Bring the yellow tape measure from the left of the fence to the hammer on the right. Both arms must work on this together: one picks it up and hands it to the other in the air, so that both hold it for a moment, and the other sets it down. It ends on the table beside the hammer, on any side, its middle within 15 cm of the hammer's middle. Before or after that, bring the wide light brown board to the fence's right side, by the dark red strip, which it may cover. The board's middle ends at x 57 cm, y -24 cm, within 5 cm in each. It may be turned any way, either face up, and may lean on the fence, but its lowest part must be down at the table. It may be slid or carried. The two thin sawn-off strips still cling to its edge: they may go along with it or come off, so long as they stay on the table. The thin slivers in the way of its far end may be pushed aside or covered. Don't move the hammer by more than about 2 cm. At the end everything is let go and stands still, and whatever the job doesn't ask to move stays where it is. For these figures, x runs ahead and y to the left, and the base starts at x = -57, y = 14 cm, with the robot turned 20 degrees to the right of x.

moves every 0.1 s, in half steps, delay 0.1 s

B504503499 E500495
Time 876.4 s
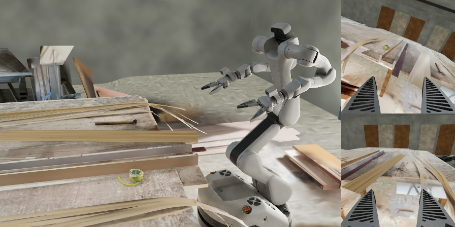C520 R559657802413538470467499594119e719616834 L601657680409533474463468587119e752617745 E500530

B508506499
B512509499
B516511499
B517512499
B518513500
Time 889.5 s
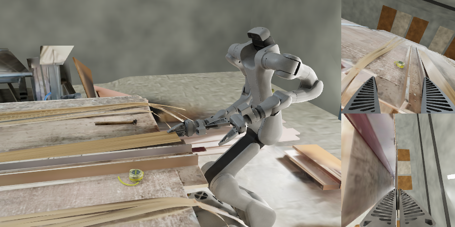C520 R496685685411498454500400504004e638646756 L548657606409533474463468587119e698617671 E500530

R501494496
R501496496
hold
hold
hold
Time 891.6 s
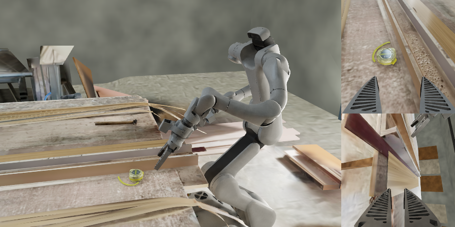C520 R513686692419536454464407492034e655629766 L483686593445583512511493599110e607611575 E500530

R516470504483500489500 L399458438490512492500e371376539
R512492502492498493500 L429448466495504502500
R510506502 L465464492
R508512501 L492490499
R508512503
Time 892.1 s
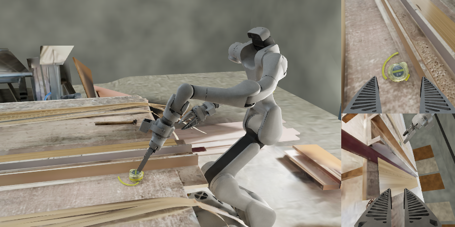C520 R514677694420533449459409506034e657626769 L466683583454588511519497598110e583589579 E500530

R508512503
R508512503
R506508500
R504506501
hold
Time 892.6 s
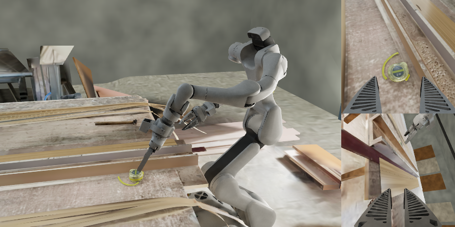C520 R515678694421534449458410506034e657626769 L466683583454588511519498598110e583589579 E500530

hold
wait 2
R500500500500500500540 L485522501
R500500500500500500540 L471546502
R500500500500500500540 L465558509
R500500500500500500536 L460558511
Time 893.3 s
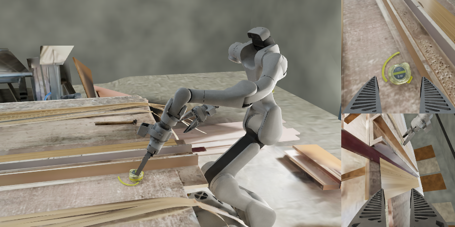C520 R515678694421534449457410506076e657626770 L463690582454588511519498598110e579590583 E500530

R500500500500500500525 L464550511
R500500500500500500509 L469540510
L482520508
L491502507
L497498503
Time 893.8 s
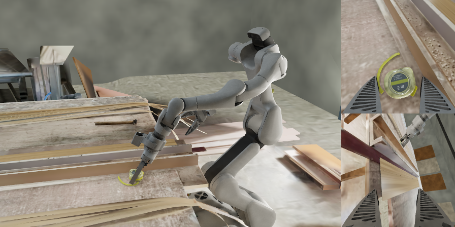C520 R515678694421534449457410506105e657626770 L457700584454588511519498598110e570591592 E500530

hold
hold
hold
L500498500500500500460
L500498500500500500460
L500500500500500500460
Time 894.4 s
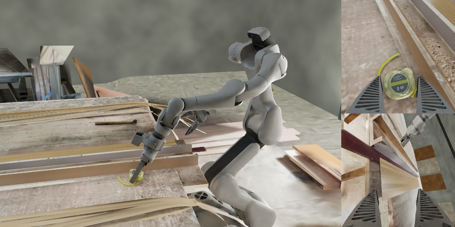C520 R515678694421534449457410506105e657626770 L456700584454588511519498598088e570591592 E500530

L500500500500500500460
L500500500500500500460
L500500500500500500460
L500464500
L500428500
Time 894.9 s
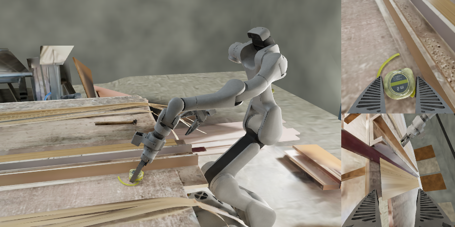C520 R515678694421534449457410506105e657626769 L457699584454588511520498598085e570590592 E500530

L498392510
L500376519500502500490
R478494484486502491500 L500408566500510500490
R458488470471502479500 L498442606500516500490
R424472451455502471500 L502480630501520498490
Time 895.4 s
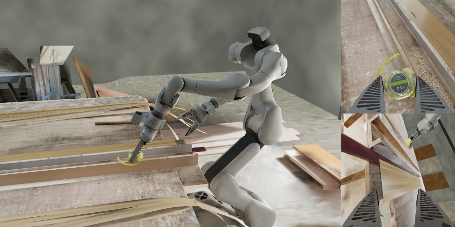C520 R513679692423536447452413512105e654629768 L456676593454588512524499597085e573583587 E500530

R406464436445502465500 L502496637501522498490
R392458433440502461500 L504504642503522499490
R387458436440504461500 L503504644502520501490
R388458434440504461500 L505504634500518500490
R390460435438504459500 L506506625501518498490e473494535
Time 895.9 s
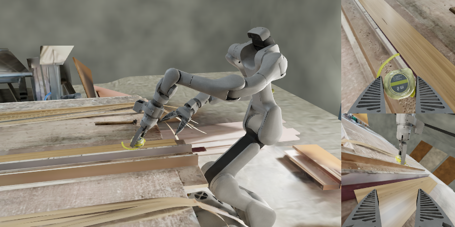C520 R490673678435530430427452548105e631649755 L456674625457588520540499592085e569586592 E500530

R392466433445504463500 L504504595503514499490e477482528
R398470429450504467500 L494490564501510503490
R414480431466502477500 L493490531
R429488432479500486500 L498496516
R443494433489500494500 L498498506
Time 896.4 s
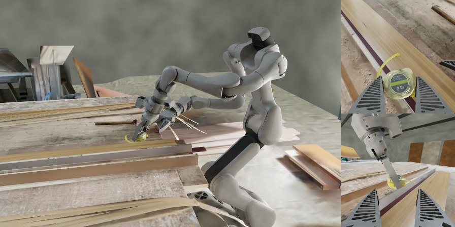C520 R467670663440518422420497561105e605657737 L457675643460588524548498588085e565585597 E500530

R453498436 L499498504e497478501
R456502439 L499498504e497472501
R456502439e449496484 L490486492
R460500445e453496487 L499496497
R466500454 L503504499
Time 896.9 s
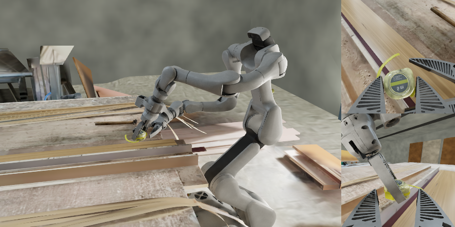C520 R456672649440517422421501561105e593656730 L457674643459588525549498587085e564582597 E500530

R480496472 L503506499
R492492487 Le497482503
R498494493 Le497484501
R500496494 L494492498
R499496496
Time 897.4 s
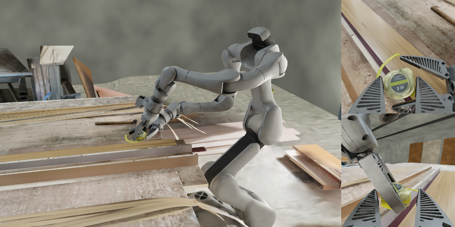C520 R452672645440516422421501561105e589656728 L457674643459588524549498587085e564580597 E500530

R499496496 L502504501
R499496496 L502504501
hold
hold
hold
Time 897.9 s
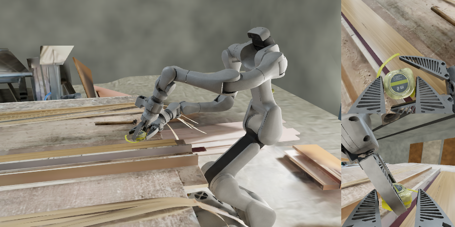C520 R452672644440516421420501561105e588656728 L457675643459588524549498587085e564580598 E500530

hold
R500500500500500500460
R500500500500500500460
R500500500500500500460
R499500502500500500460
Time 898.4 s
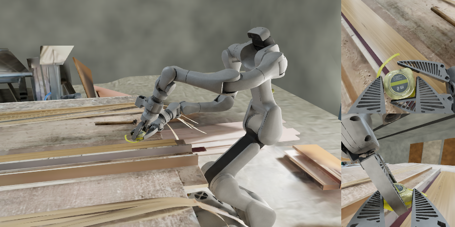C520 R453672644440516421420501561078e588656728 L457675643459588524549498587085e564580598 E500530

R499500502500500500460
R499500502500500500460
hold
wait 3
L503500499501500498514
L503500499501500498513
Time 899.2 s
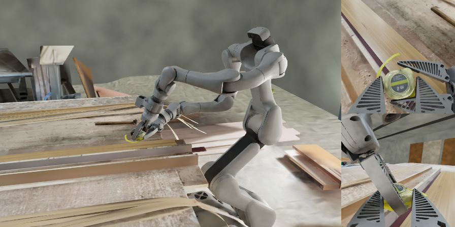C520 R453672644440516421420501560078e588656728 L457675643459588524549498587085e564580598 E500530

L500500500500500500512
hold
hold
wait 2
L515472493
L529442485
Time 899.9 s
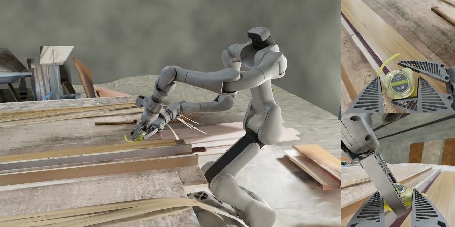C520 R453672644440516421420501560078e588656728 L457673643460588525549498587095e565579597 E500530

L539418474
L541406470e534450459
R486504522501506498490 L534422472e528448470
R472506547501512498490 L518434473
R458512581501522498490 L508466484
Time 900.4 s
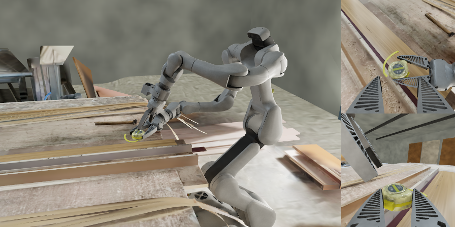C520 R450672647438516423422501563078e588656728 L466656639460588525549497587095e571571589 E500530

R449516601501526496490e512506521 L501488492
R445520610502528494490e506506524 L499496497e504468501
R442518615501530496490 Le504462501
R442518615501530496490 L487478495
R443518611501528496490 L491486497
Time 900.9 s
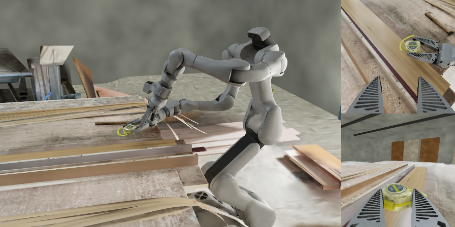C520 R436675675421519441440501580078e589656731 L468653638460588525549497587095e572566588 E500530

R443516611501528496490 L499500496
R440516612501530496490 Le502462505
R439516610501530496490 Le504454506
R439516610501528496490e468498506 L487478500
R441518604501526496490e465498509
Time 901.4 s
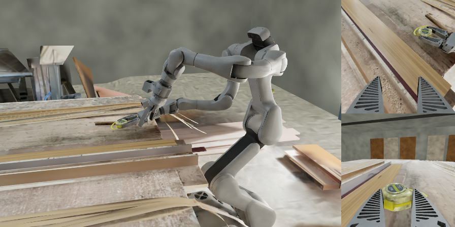C520 R422679706409522465464501593078e585656731 L467652638459588524549498587095e573561589 E500530

R444520601501526496490 L504508499
R453528583501522498490 L504506499e501466509
R458532568501518498490 Le503462510
R473540539500510500490 L490484498
R485544518
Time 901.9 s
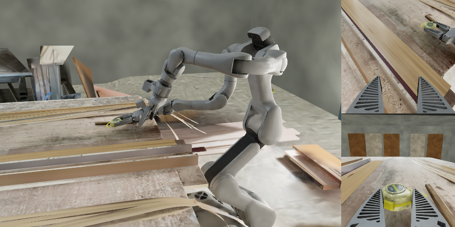C520 R411686729404525484484500599078e577655732 L467652638459588525549498587095e573557590 E500530

R494548504 L505508498
R497544501 L503508497e501476509
R499522497 L500502500e501476509
R498504499 L493488502
R498496499
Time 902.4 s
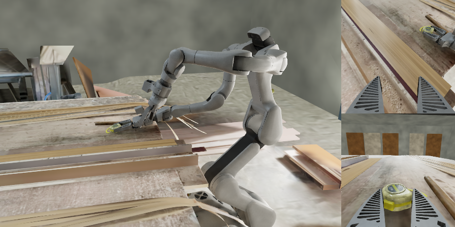C520 R409696730404525485484500599078e573654732 L467652638459588525548498587095e573555590 E500530

L504506499
L503506499
hold
hold
hold
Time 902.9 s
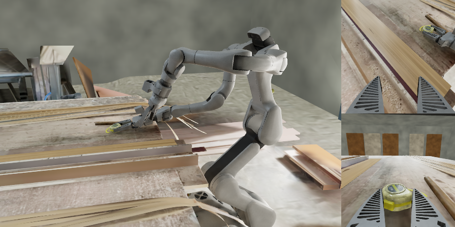C520 R409696730404525485484500599078e573654732 L467653638460588524549498587095e573554591 E500530

hold
hold
R500500500500502500524
R500500500500502500524
R501500496500500500522
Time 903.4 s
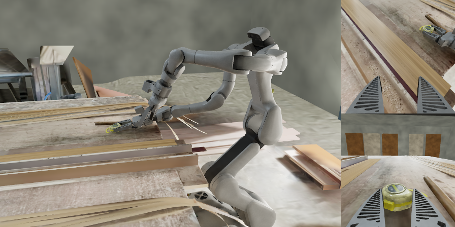C520 R409696730404524485485500599088e573654732 L467653638460588525549498587095e573554591 E500530

hold
hold
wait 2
R514474503
R526450505
R539438503
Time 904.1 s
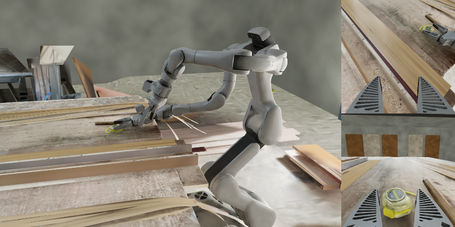C520 R410693731404524486485500599100e574654732 L467653638460588525549498587095e573554591 E500530

R546436502
R539450503
R531466503
R518488498
R508502496
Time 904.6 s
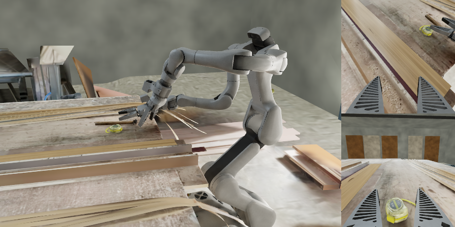C520 R418676732404523486485501599100e585656732 L467653638460588525549498587095e573554591 E500530

R503508497e503502510
R503506497
R504506499
R503504499
hold
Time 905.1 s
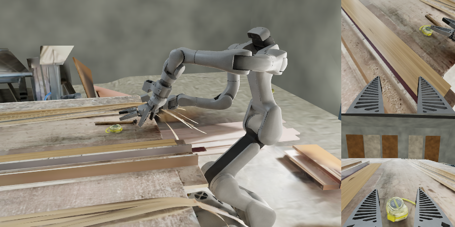C520 R419677732404524486485500599100e586657733 L467653638460588525549498587095e573554591 E500530

hold
hold
hold
hold
hold
hold
